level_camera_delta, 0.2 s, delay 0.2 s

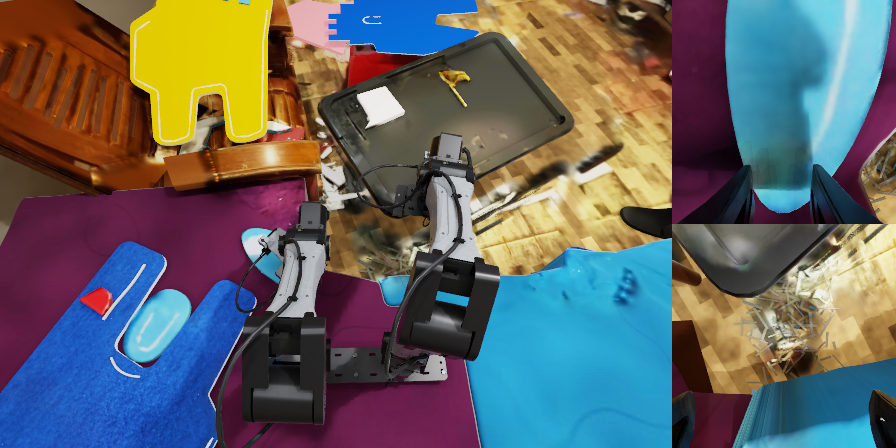R 189 710 420, 6 95 31, 98 0 -20, 98. L -109 787 302, -29 94 16, 60 5 80, 33. Camera 838, -2 88 48, 100 2 0

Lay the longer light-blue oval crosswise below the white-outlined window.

R507498506502504499501 L504496508508504501501
